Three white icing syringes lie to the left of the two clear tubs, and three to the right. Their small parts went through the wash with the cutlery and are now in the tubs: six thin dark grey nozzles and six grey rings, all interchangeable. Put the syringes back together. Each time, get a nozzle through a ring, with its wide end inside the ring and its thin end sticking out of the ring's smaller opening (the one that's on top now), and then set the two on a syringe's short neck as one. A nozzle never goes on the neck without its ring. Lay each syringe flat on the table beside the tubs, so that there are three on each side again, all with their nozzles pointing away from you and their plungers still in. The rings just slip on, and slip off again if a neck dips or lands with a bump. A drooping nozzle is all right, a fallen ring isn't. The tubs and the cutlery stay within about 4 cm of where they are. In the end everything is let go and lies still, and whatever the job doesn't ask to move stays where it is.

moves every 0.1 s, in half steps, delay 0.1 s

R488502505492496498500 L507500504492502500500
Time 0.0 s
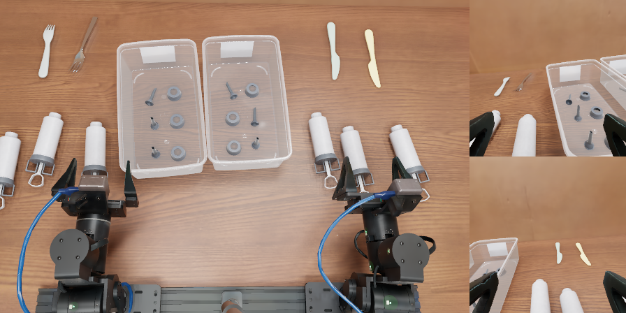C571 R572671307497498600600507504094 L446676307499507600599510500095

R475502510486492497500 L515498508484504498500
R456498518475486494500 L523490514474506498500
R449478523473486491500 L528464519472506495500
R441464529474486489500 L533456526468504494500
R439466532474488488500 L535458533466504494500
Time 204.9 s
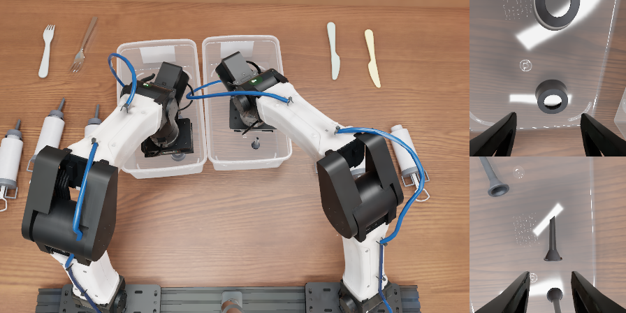C571 R522712341509597524600492498038 L476713324507600501599493509056

R506536499 L507524498498500493500
R509534498 L505522495498500493500
R511530498 L505518497
R511528498 L505516497
R513528499 L505516497
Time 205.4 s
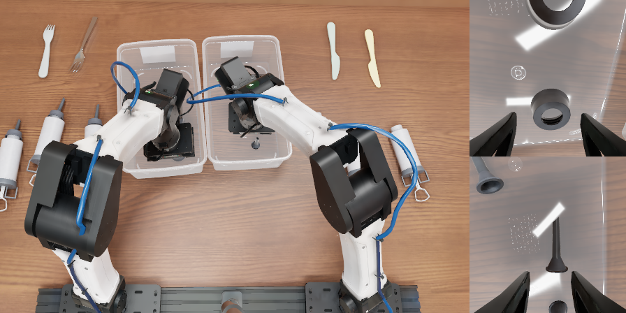C571 R521717341509597524600492498038 L477718324509600501599491509056

R513524499 L505512497
R510520502 L506504501
R509514506 L506502508
R506510508 L506502508
R506508508 L506502508
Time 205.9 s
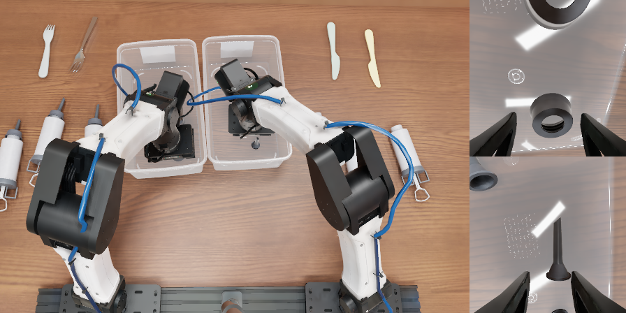C571 R522720341509597523600491498038 L477719324509600501599491509056

R506508508 L506502508
R506508508 L506502508
R506508508 L505502505
R506508508 L505502505
R507508506 L505502505
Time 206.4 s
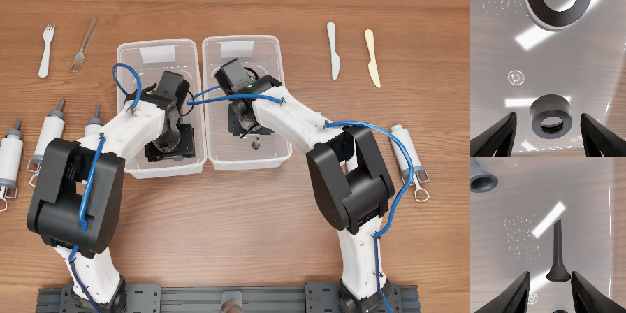C571 R522720342509597523600491498038 L477719324509600501599491509056

R505508503 L507502506
R506506501 L507502504
R506506501 L507502504
R506506499 L507502504
R504506499 L505502503
R504506499 L505502503
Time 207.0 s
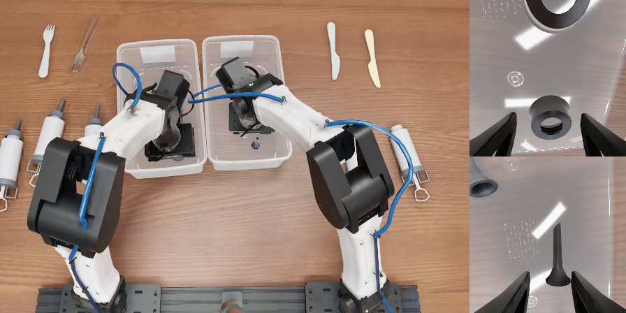C571 R522720342508597523600492498038 L477719324509600501599491509056

R504506499 L506502501
R504506499 L506502501
R504506499 L506502501
R504506499 L506502501
R504506499 L506502501
R504506499 L506502501
R504506499 L506502501
R504506499500500498494 L506502501497502497494
R504506499499500498494 L506502501499502498494
R507506498499500498488 L506502501499502496488
R507506496499500498488 L504502499499500496488
R507506496499500496488 L506500499497500495488
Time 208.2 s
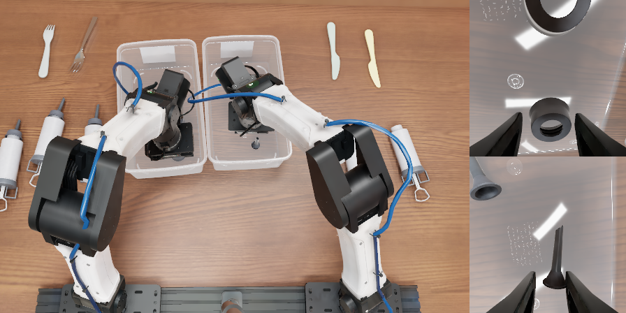C571 R521720343508597524600493498025 L477719325509600501599491509044

R510506494497500495489 L504500499497502495488
R508504494497500495493 L504500499499502498488
R508504494499500498494 L502500499499502498488
R507504496499500498494 L502500499499500498488
R508504494497500497494 L502500499499500498494
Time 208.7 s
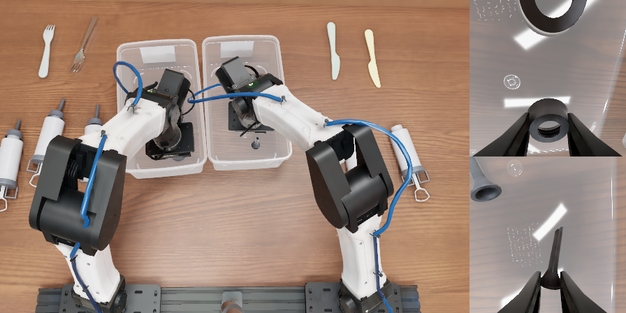C571 R521720343508597524600492498018 L477719325510599501599490509033

R508504494499500498504 L500500498500500500494
R504480491 L496476499500500500494
R502458482 L492452498500500500504
R497422477500498498500 L491414504506502499500
R487388476504494501500 L491382518519502496500
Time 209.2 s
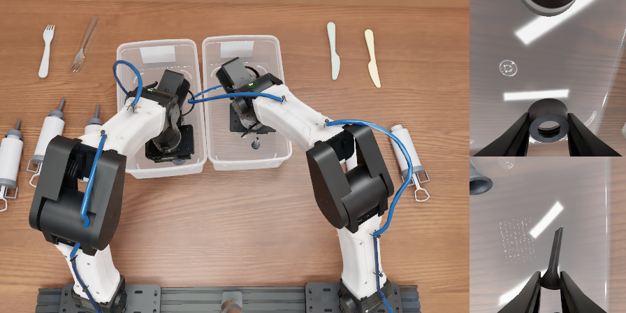C571 R523720341512597521599488499018 L478718321511599494599489509033

R474354489516478504500 L498368524539504491500
R457358514526478512500 L499390529541504493500
R454338520532468514500 L501402515541506491500
R457340508527458509500 L504420501543508492500
R463338501526448504500 L508418494550510488500
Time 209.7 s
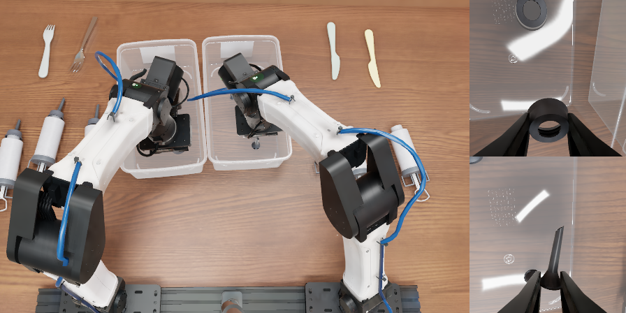C571 R527709335518597517598481508018 L479702324518598509598482504033

R461364509527460509500 L504434493539508493500
R463366508527458509500 L507440487537510492500
R467366502526454504500 L512446486541510491500
R467356498526446502500 L515438481548512489500
R466346498528442505500 L518428484553512486500
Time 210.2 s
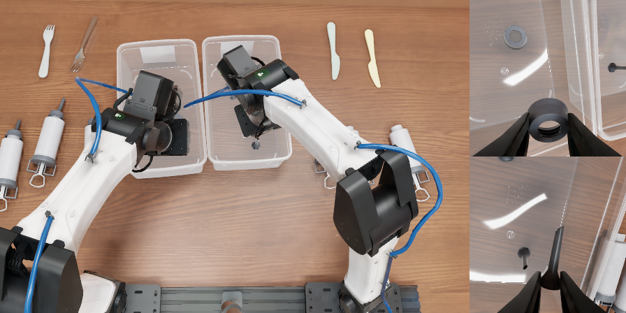C571 R528696334518596523591475532018 L482693323528590532596473492033

R468344496528440505500 L517432481551512486500
R471348493528440503500 L517438480548512487500
R473352491529440501500 L516440477548512487500
R474354488527440500500 L516440477548512487500
R475352486527440500500 L516440477548512487500
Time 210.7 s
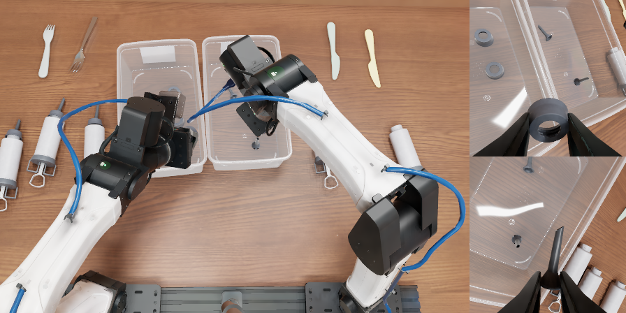C571 R528681334515593533574467559018 L487681322542571556591467474033

R475352484526440502500 L516440477548512487500
R476354480528440503500 L516442475548510487500
R479354476528438503500 L515442473548510487500
R479356474527438500500 L513442470548510487500
R480356472527438500500 L511442472547510485500
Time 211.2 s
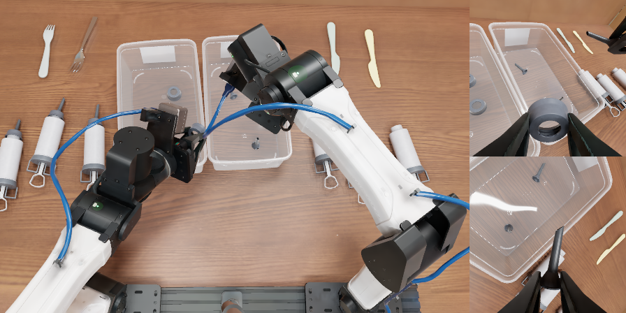C571 R529667333510591541548459578018 L492670319556544571583468454033

R478360470528438503500 L511444470547510485500
R479362466528438503500 L512444468546510487500
R481362460526438504500 L513444464546510487500
R481364458526438504500 L511442464546508487500
R480366456526438504500 L509442461546508487500
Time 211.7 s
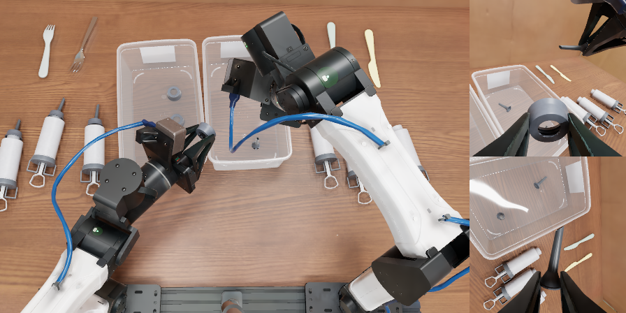C571 R529653332503587549516452586018 L496659314566512574575477437033

R480368454528438505500 L509442461547508485500
R479372450528436503500 L508442459547508485500
R481374444528436503500 L508446457545508486500
R480376439528438503500 L507450456542506488500
R478378437530438503500 L507448456542506488500
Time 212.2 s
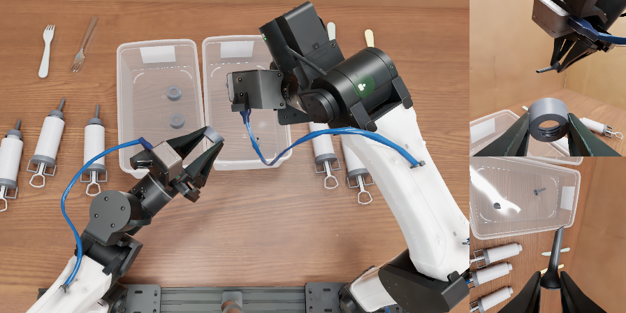C571 R528640329493584553483446583018 L500645307572479566566493426033

R479382435530438503500 L505446454542506488500
R480386429530438503500 L505446454542506488500
R475390426531438501500 L505448454542506488500
R474392422531436501500 L505450454540506487500
R472396419531438501500 L504462460531504489500
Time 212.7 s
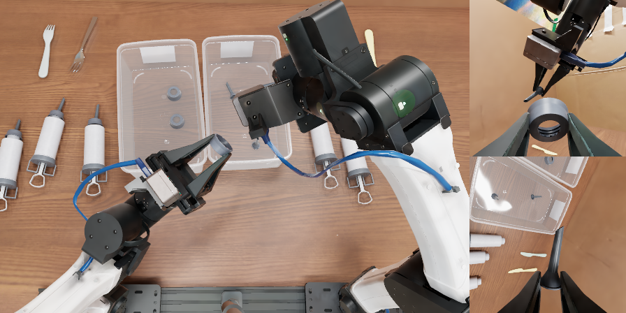C571 R527630324484581556454443568018 L503632298573452549560512421033

R475400418531438501500 L500466465527502490500
R472404413530438503500 L495474476516500492500
R472408411532438504500 L491482486508498494500
R468420410530444505500 L488482491506496493500
R469430414525452508500 L488480491504496493500
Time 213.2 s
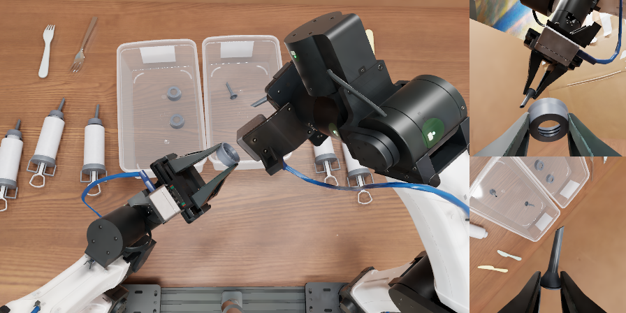C571 R522623316473578557430444543018 L505629294574446539557521421033

R471442423520462509500 L488480491504496491500
R476456437516474512500 L487480493504496491500
R481464444513482513500 L485482494504496493500
R489466450511488515500 L488486497501496494500
R495462453510490517500 L490492500499496496500
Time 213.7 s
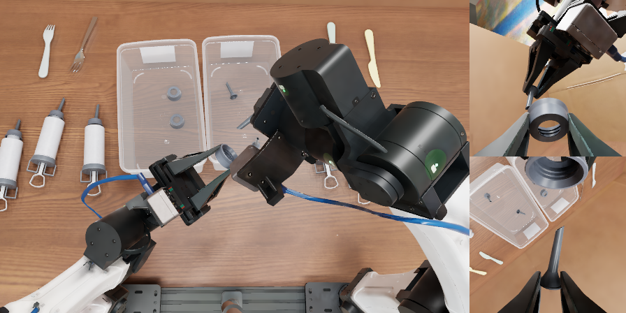C571 R516622309466576555421445528018 L505627293573443538558522421033

R496460456510492517500 L495500503
R495460453510492519500 L499504504
R494460455510494519500 L501506502
R500456459509496521500 L502506500
R503452462507496520500 L502506500
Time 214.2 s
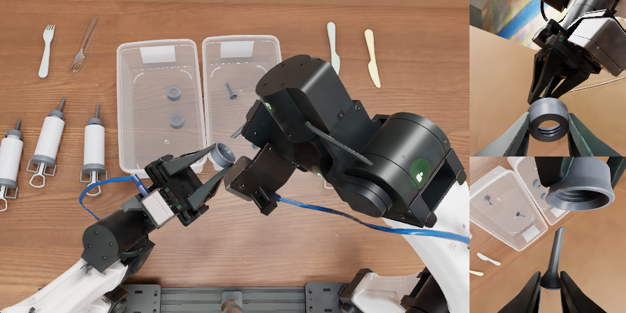C571 R513624307466576555420446525018 L503626293571442539560520422033

R507450465507496522500 L502504500
R505450464507496522500
R505450462507496522500
R505450462507496522500
R506456468508496518500
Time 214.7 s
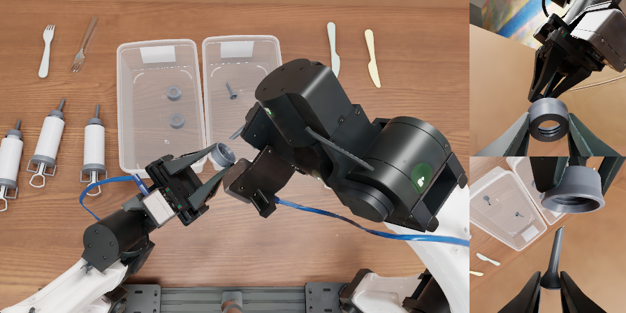C571 R513622306465575556421444524018 L503626293571442540560520422033

R503470478505496514500
R498488489501496506500
R495500497
R494502499
R496502501
